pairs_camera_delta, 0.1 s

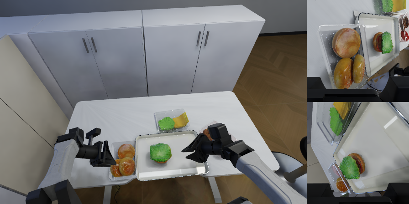R 150 243 714, -55 23 80, 56 81 15, 35. L -198 295 722, 67 34 66, 74 -40 -54, 43. Camera 824, -3 -69 -73

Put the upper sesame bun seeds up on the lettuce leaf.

R: position x=+0 y=+0 z=+0 grip=+1 | L: position x=+15 y=+5 z=+11 rotation rx=-0.3 ry=-0.8 rz=-0.7 grip=-1
